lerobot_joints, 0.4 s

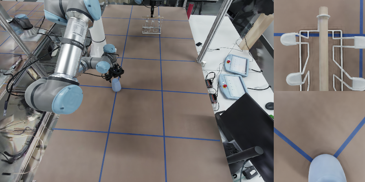R joints 15 -112 134 -69 99 128, 199 -402 118, 1 0 -100, -78 -63 0, 87. L joints -63 -95 -109 -92 -129 -37, 492 517 192, 0 0 -100, 0 -100 0, 37. Camera 415 -1135 1006, -3 58 -81, 100 6 1
{"right_j1.pos": 14.6, "right_j2.pos": -111.7, "right_j3.pos": 133.5, "right_j4.pos": -68.6, "right_j5.pos": 99.3, "right_j6.pos": 128.4, "right_grip.pos": 99, "left_j1.pos": -62.8, "left_j2.pos": -95.4, "left_j3.pos": -109.4, "left_j4.pos": -92.1, "left_j5.pos": -129.4, "left_j6.pos": -37.0, "left_grip.pos": 42}

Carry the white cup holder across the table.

{"right_j1.pos": 26.2, "right_j2.pos": -98.1, "right_j3.pos": 142.7, "right_j4.pos": -93.4, "right_j5.pos": 107.2, "right_j6.pos": 119.5, "right_grip.pos": 100, "left_j1.pos": -62.2, "left_j2.pos": -96.9, "left_j3.pos": -104.9, "left_j4.pos": -95.4, "left_j5.pos": -129.1, "left_j6.pos": -37.7, "left_grip.pos": 43}
